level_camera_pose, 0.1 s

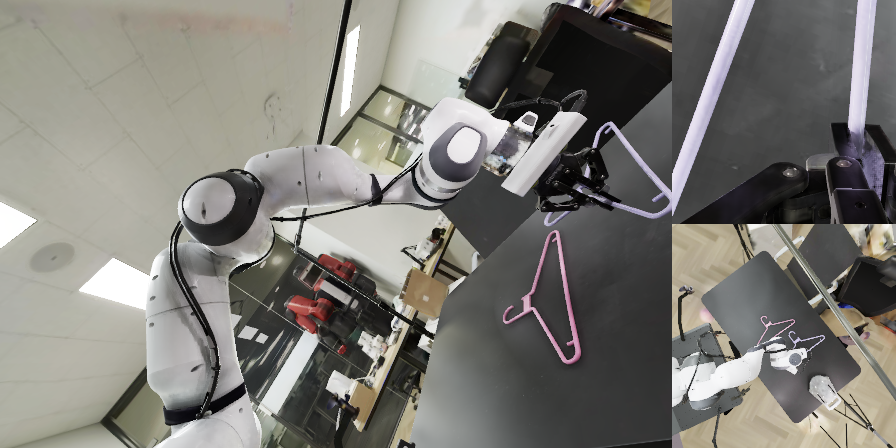R 427 302 432, -1 100 4, -75 -4 66, 7. Camera 378, 30 -19 93, 52 85 0
R607576358499600504425496566007

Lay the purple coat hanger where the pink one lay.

R611585358500600500425500566000
